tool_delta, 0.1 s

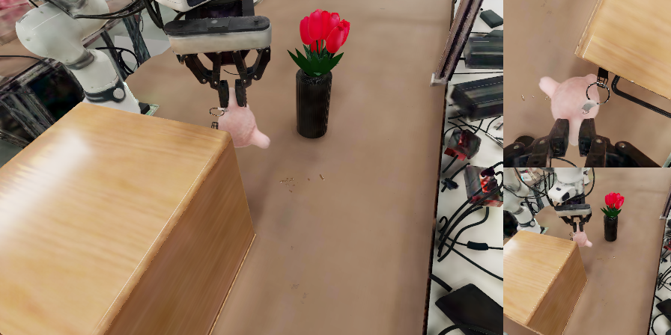R -70 317 442, -7 100 7, -100 -6 -5, 10. Camera 652, -9 75 65, 99 12 0

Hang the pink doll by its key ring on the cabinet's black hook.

R499503501500500500490
